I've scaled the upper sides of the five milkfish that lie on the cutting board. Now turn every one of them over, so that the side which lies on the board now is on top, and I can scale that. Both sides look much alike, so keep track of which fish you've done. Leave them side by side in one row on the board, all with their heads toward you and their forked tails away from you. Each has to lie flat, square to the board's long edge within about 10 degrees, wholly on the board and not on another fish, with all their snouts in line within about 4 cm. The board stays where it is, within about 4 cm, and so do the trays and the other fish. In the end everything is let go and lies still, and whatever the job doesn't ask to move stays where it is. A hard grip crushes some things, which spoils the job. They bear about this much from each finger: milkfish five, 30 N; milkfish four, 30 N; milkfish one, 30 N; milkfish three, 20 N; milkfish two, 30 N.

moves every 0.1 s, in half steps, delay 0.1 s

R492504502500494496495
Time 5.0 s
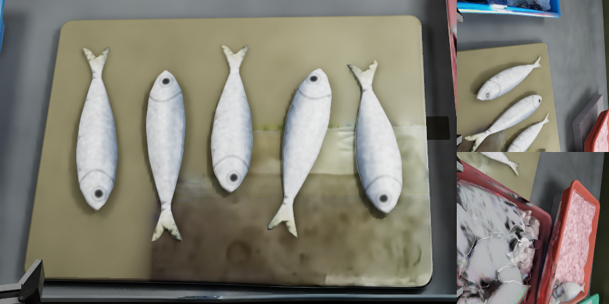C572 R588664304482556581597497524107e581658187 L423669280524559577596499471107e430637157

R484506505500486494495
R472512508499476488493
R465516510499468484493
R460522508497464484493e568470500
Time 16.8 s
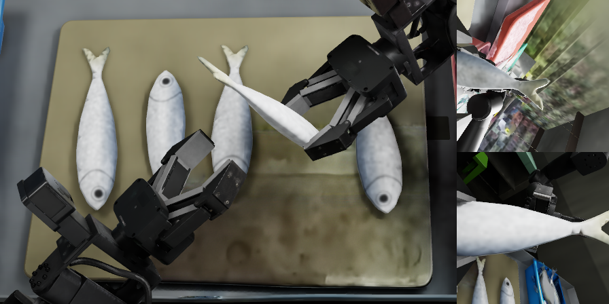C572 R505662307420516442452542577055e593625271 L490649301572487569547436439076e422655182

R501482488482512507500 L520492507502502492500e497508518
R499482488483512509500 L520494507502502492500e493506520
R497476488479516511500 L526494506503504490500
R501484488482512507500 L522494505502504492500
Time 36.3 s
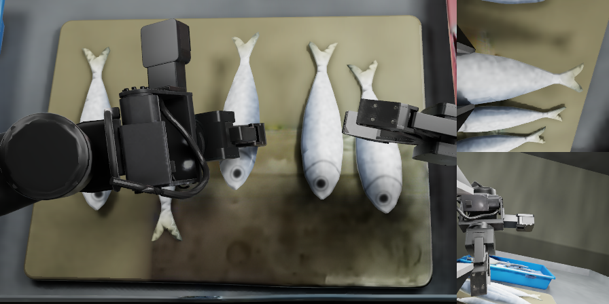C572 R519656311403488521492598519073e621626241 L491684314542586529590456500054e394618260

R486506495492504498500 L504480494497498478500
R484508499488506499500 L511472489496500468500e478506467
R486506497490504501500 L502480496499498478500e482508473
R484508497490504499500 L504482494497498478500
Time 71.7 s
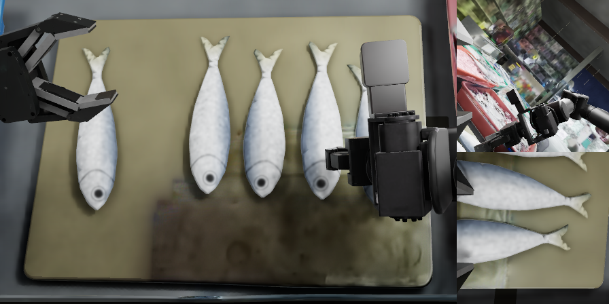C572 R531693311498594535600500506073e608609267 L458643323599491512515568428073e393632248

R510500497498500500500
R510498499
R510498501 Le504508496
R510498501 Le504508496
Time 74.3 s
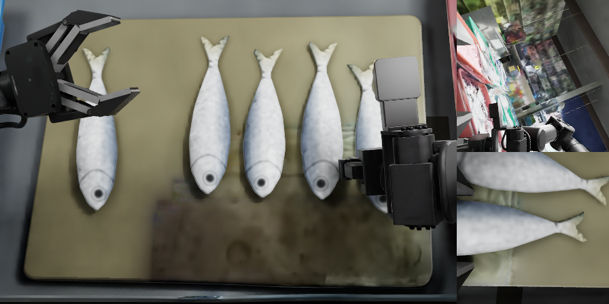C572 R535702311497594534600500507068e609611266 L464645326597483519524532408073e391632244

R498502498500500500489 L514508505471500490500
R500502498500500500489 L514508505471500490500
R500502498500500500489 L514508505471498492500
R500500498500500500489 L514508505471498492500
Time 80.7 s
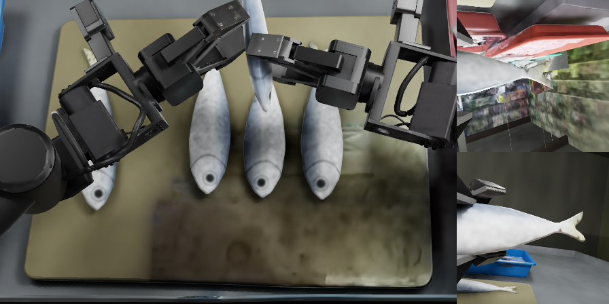C572 R494658332405495530500599514052e604627262 L495655341584493554501401485073e398639246

R496492502 L506502508
R496494502 L506502508
R498492502 L506500508
R498492502 L508500508
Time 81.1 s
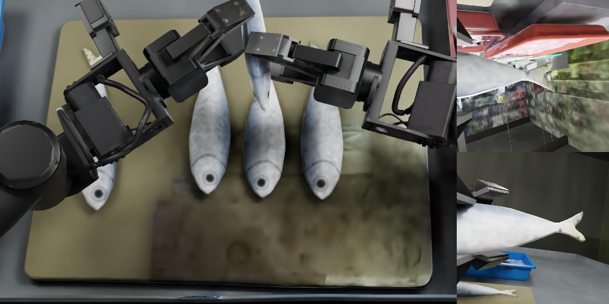C572 R494658332404494529498599515052e603627262 L497655342584493554501401485073e399639247

R498492502 L506500508
R498494502 L504500506
L504500506e508508500
L502502506e508508498
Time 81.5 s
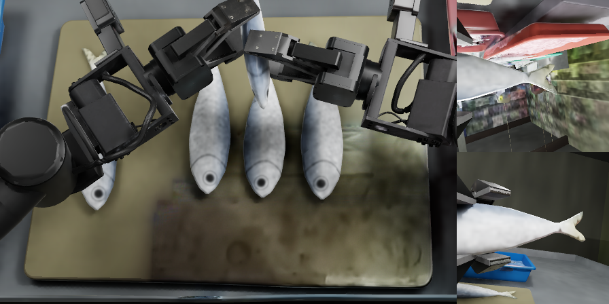C572 R494657333404494529498599515052e603627263 L498655343584493554502401485073e400640248

L498502504
L498502502
hold
hold
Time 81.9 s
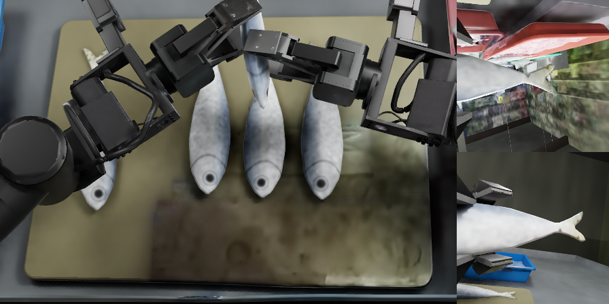C572 R494657333404494529498599515052e603627263 L498655344584493554502401485073e401641248

R500500500500500500506 L498502502500498502495
L498502502500498502495
L500500500500500500493
L500500500500500500493
L498500500500500500493
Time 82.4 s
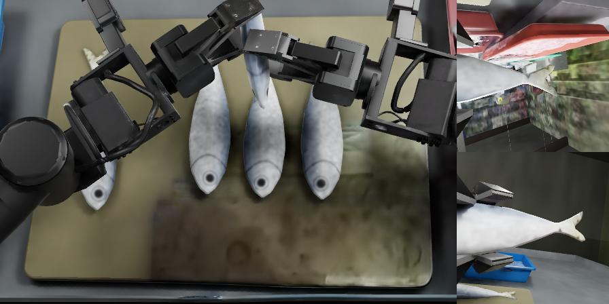C572 R494657333404494529498599515053e603627263 L498655344584493554502401485065e401641248

L500500500500500500493
L500500500500500500493
L500500500500500500493
L500500500500500500493
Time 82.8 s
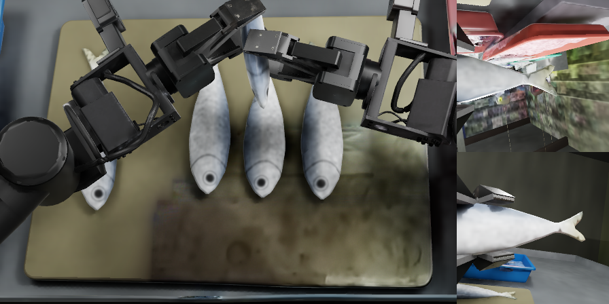C572 R494657333404493529498599515053e603627263 L498655344584493554502401485057e401641248

L500500500500500500493
L500500500500500500493
L500500500500500500493
L500500500500500500495
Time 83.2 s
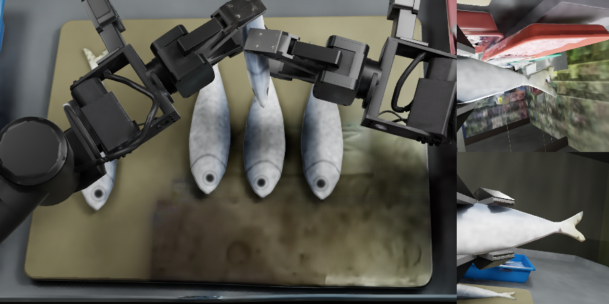C572 R494657333405493529498599515053e603627263 L498655344584494554502401485053e401641248

L500500500500500500506
R500502498498500500514
hold
hold
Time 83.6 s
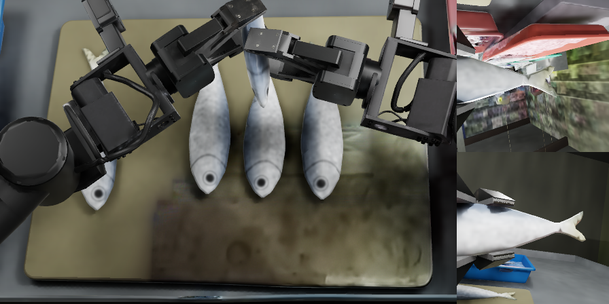C572 R493657333404493529498599515063e603627263 L498655344584494554502401485053e401641247

R502502500500500500494
L500500502
L502500502
R510502497500502500514 L496498498
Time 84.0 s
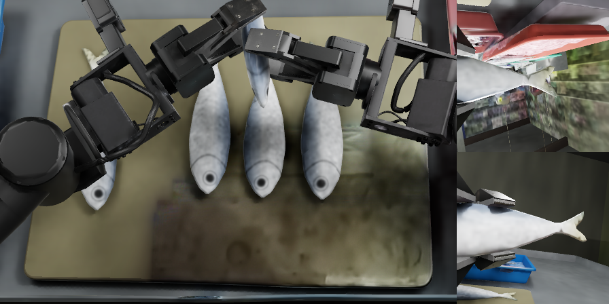C572 R494657333404493529498599515058e603627262 L498655344584494554502401485053e401641247

R518502495500502500515 L492500494
R526502494500500500511 L483504491500500504500
R528500494 L479510489499500510500
R530500494 L477510489499500514500
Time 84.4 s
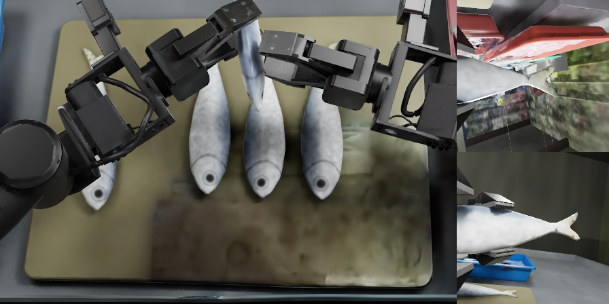C572 R498657331405493529498599515073e606626261 L496656342584497554506401485053e399640246

R518500495 L488504493498500508500
R516500495 L488510495499500512500
R518500493 L484518493497500520500
R526500494 L477520491497502524500
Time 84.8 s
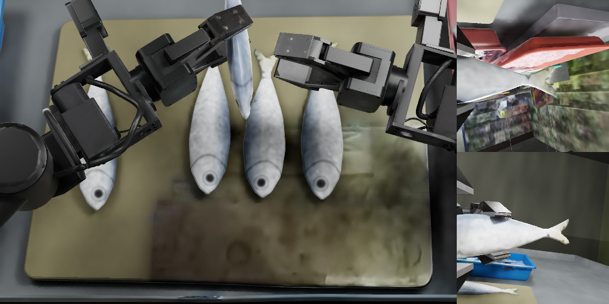C572 R502657330405493529498599515073e608625259 L492660341584507554516402487053e396637245

R516500495 L488506495499502514500
R508500498 L488508497499500514500
R506500498 L484514493497500520500
R508500498 L478516493497500524500
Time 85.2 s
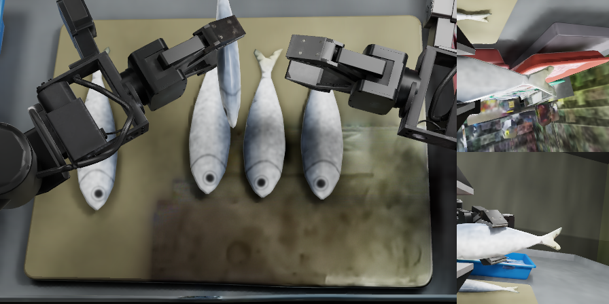C572 R504657330405493529498599515073e610624258 L489663340582519554529405489053e393634244

R506500500 L486508495499502516500
R506498498 L488510495499502516500
R508498498 L484516495497500522500
R510498499 L480516493498500526500
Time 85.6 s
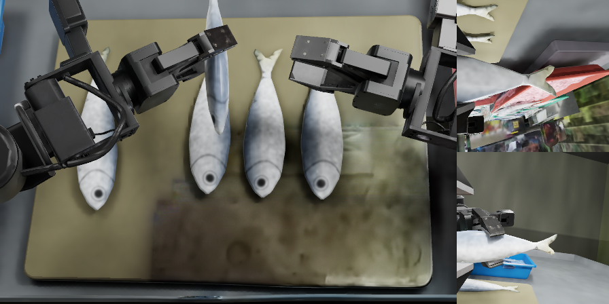C572 R505657330405494529498599515073e610624258 L485666338579532553542410491053e390631244

R506498500 L488508495499502516500
R506498500 L486510495499502516500e498498496
R506496500 L482518493497500522500e496498496
R508496500 L480516493497500522500
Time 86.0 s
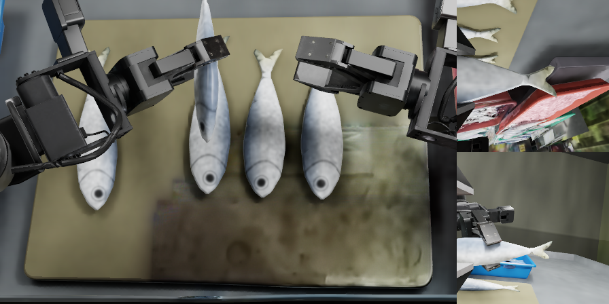C572 R507657329405494529498599515073e611623257 L482670337573544552555417493053e389629244

R506496500 L488510495499502514500
R504496500 L486508497499500516500
R504496500 L480516495497500522500
R504496502 L480516493497502524500
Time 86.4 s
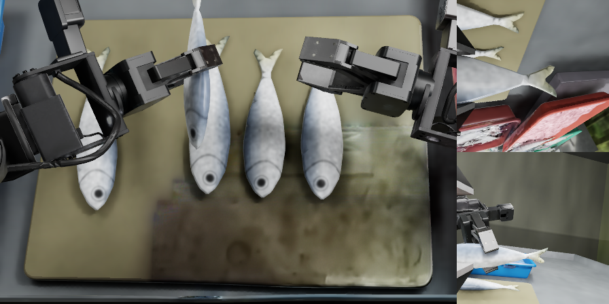C572 R507657329405494529498599514073e612623257 L478673336567555550566425494053e388627244

R504498502 L486510497499502516500
R502498502 L488510497499500516500
L480516493497500522500
L479516491497502524500
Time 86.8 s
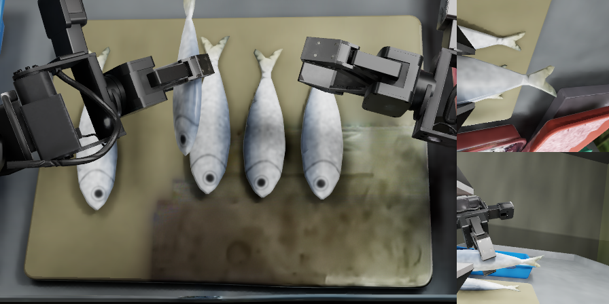C572 R508657329404493529498599514073e612623257 L475676334558565549576435495053e388626245

L486508497499502516500
L488510497499500516500
L482516495497500522500
L482516493497502524500
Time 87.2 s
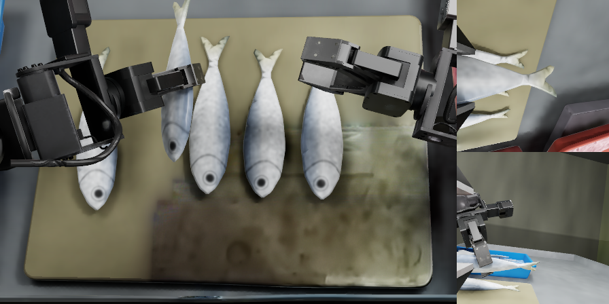C572 R508657329405493529498599515073e612623257 L471680333548574547585447497053e388625246

L490508497499502516500
L490508497499502516500e506508504
L484514495497500522500e508510506
L482518495497500522500
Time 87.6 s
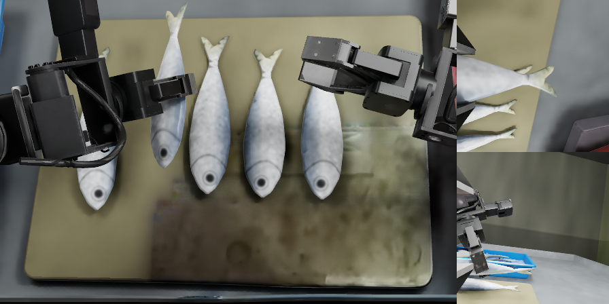C572 R508657329405493529498599515073e612623257 L467683332537581546592460497053e389625248

L490512497499502514500
L488510497499500516500
L482516495497500522500
L484518493497502524500
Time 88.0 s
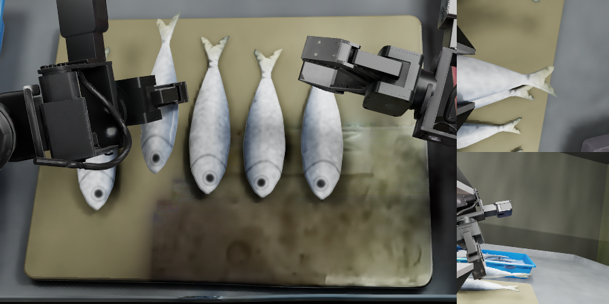C572 R508657329405493529498599515073e612623257 L464686331525586544596473497053e390626249

L488510497499502516500
L492512498499500512500
L488520499499500514500
L490526495497502514500
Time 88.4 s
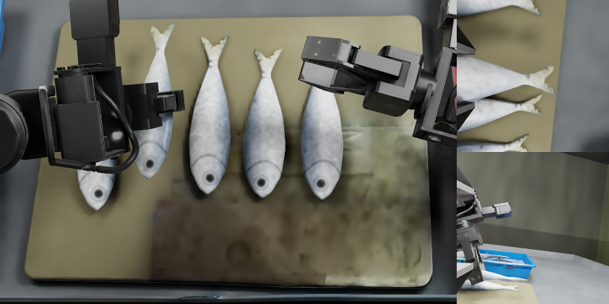C572 R508657329405493529498599515073e612623257 L461689330515589543599484497053e392627251

L486526497497500516500
L488524499499500514500
L492524496499500512500
L490526497499500512500
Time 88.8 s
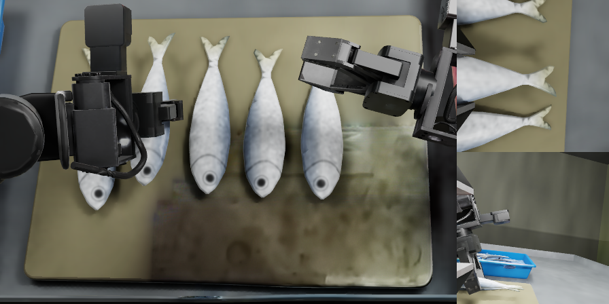C572 R508657329405493529498599515073e612623257 L458695329506591541600494497053e394628252

L492528496499502510500
L494524496498500508500
L498522498e510516497
L500522500
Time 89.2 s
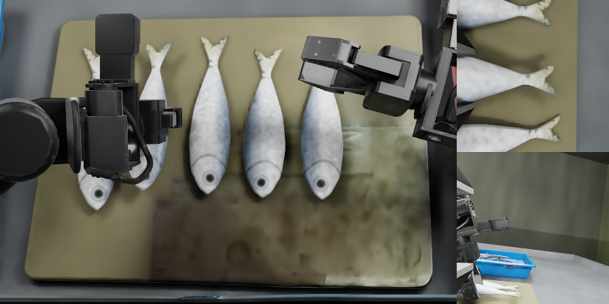C572 R508657329405493529498599515073e612623257 L457699328501591541600500497053e395630253

L500518498
L500512500
L502506500500500500516
L502504500500500500516
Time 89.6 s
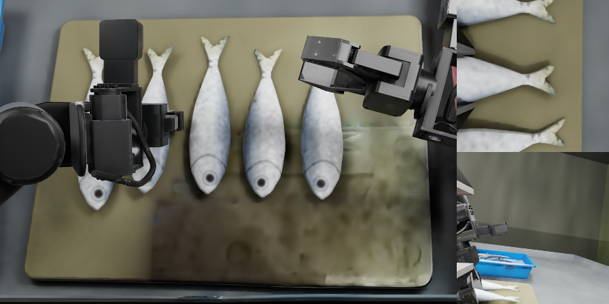C572 R508657329405493529498599515073e612623257 L457702328501591541600500497057e396632252

L502502500500500500512
L500504498
L500492498
L500482498
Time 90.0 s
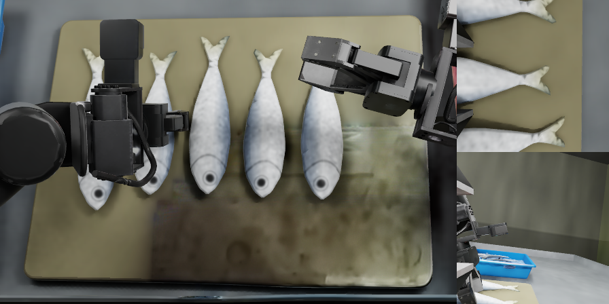C572 R508657329405493529498599515073e612623257 L457702328501591540600500497068e396631252

L498472502
L496468504
L498466504
L498478502
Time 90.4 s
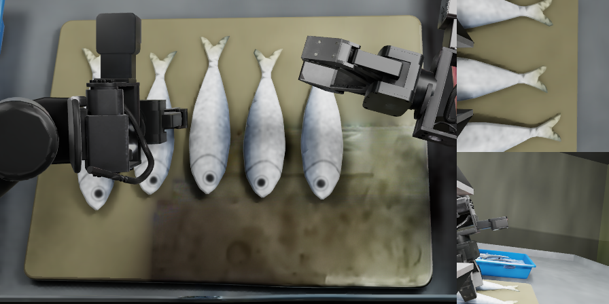C572 R508657329405493529498599515073e612623257 L457696328501592540600500497068e395630252

L488484497500500500505
L477486489498498502505
L473486488498496502500
L477486485498496500500
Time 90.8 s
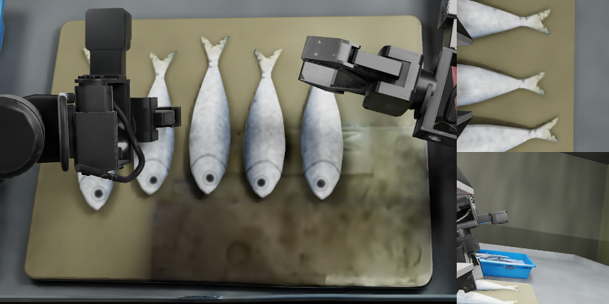C572 R508657329405493529498599515073e612623257 L454693326501592539600500498072e393628251

L481492489
L479498489500496500500
L477502485498494500500
L473502484496494500500
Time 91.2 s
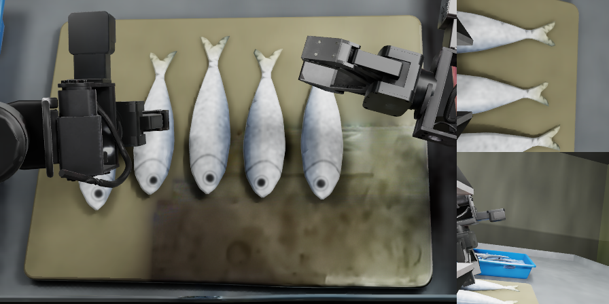C572 R508657329405493529498599515073e612623257 L450692324500592539600500501072e390626249

L475502485
L475502485498496500500
L479502485
L481502487498496500500e493500484
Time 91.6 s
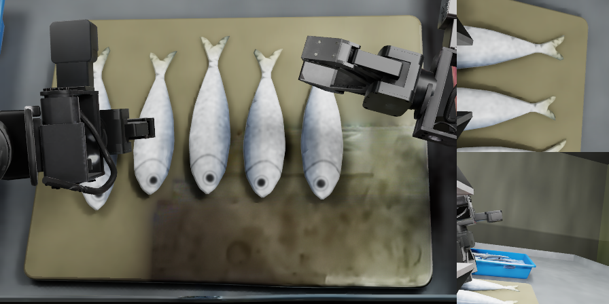C572 R508657329405493529498599515073e612623257 L446692321499593537600500504072e387624246

L483502489e493502486
L483502489
L485502491498498500500
L488502493
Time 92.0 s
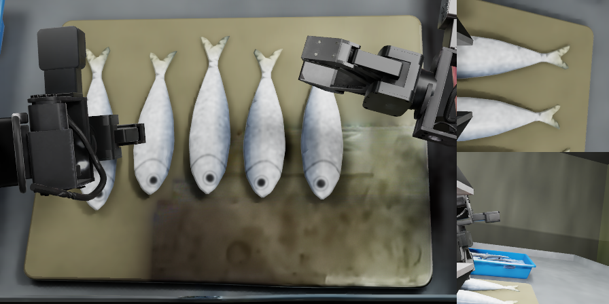C572 R508657329405493529498599515073e612623257 L443693319498593536600500505072e386624243

L490502495498498502500
L490500495
L490500495500498500500
L490500493
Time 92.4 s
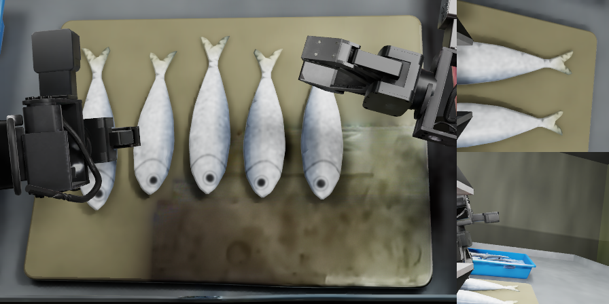C572 R508657329405493529498599515073e612623257 L441693318498593535600500507072e385623242

L490502493500498500500
L490502495
L490500495498498500500
L490500495
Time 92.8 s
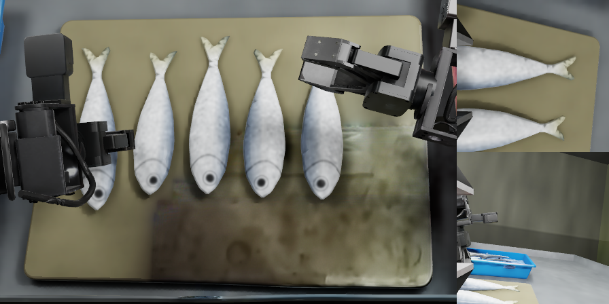C572 R508657329405493529498599515073e612623257 L439693317498594535600500508072e384622241

L490500495
L490502495500498500500
L492500494
L490500495498498502500
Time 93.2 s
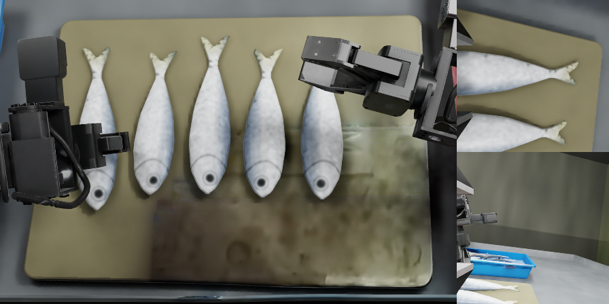C572 R508657329405493529498599515073e612623257 L438693316497594535600500509072e383621240

L494500496
L496500498
hold
hold
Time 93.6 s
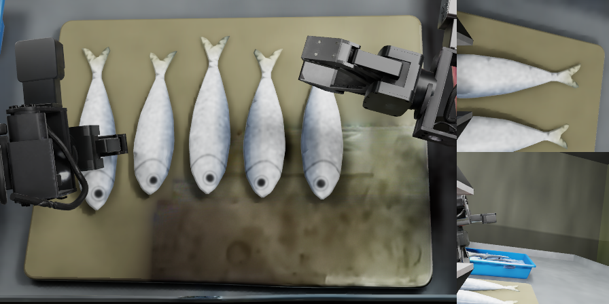C572 R508657329405493529498599515073e612623256 L437693316496594534600500509072e383621240

hold
R498500498 L496510500
R498500498498502500500 L496522498
R496502494 L498532496
R494504492496502500500 L502534494
R494504494 L502524496
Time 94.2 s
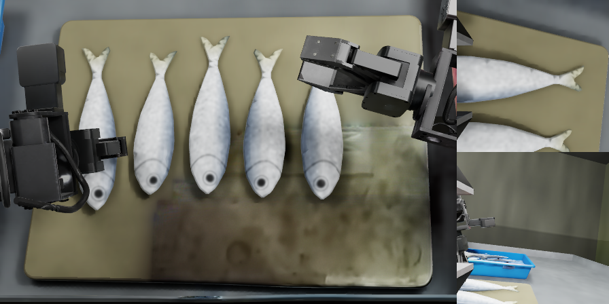C572 R507657329405494530498599514073e612623256 L436698316496594534600501509072e383622239

R492502492496504500500 L502522496
R490504493494506500500 L502526500
R487506487494504500500 L502526498
R487504489494504500500 L502520496
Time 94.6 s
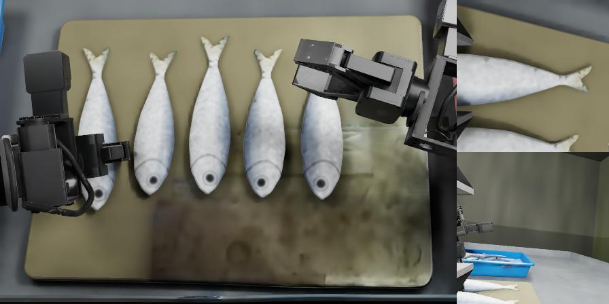C572 R505657328406495533498599511073e613624255 L436702316496594534600501509072e384623239

R487504489494506500500 L502510498500500498494
R487504489494506500500 L504504498500500498494
R489506487492504500500 L502502498500500500489
R489504489492504500500 L500502498500500500489
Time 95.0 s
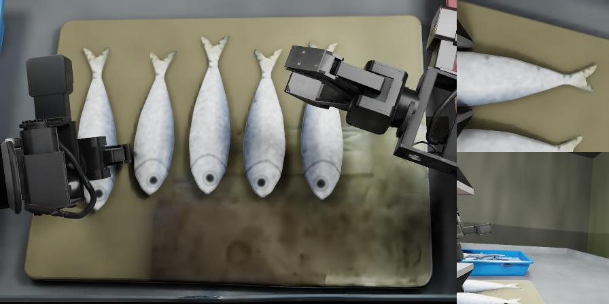C572 R503658326407496537499600507073e613625253 L436703315497594534600500509066e384624239

R487504489494506500500 L500500500500500500489
R487504487494506500500 L500500500500500500489
R487506487492504500500 L500500500500500500489
R487506489494504500500 L500500500500500500489
